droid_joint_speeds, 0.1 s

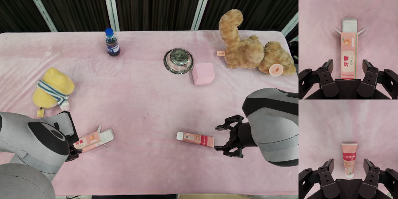R joints 20 -5 -32 -164 55 145 -9, 324 -246 71, 8 50 -86, -99 13 -1, 60. L joints 43 -26 -51 -175 -70 147 77, 288 252 84, 13 -22 -97, -89 -45 -2, 60. Camera 145 5 832, 38 0 -92, 4 -100 1

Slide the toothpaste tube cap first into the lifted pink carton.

[0.06, 0.16, 0.04, 0.05, 0.22, 0.00, -0.14, 0.29, 0.04, 0.31, -0.07, 0.07, -0.07, 0.25, 0.10, 0.29]
